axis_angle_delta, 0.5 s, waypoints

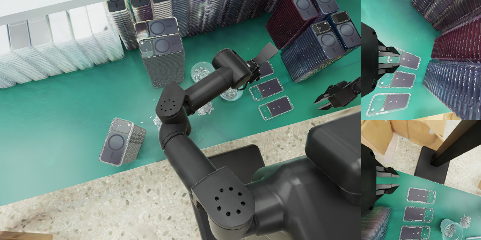R 208 -339 117, -7 25 -97, 96 27 0, 19. L 429 -133 93, 24 -56 -79, -92 -40 0, 20. Camera 127 293 968, 20 -6 -98, -27 -96 0

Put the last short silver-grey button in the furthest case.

right position: 0.0 0.0 0.0; rotation: -0.44 0.24 0.87 0.1; gripper: 2.0
left position: -2.6 9.1 5.4; rotation: 0.75 0.21 -0.63 10.0; gripper: 2.0
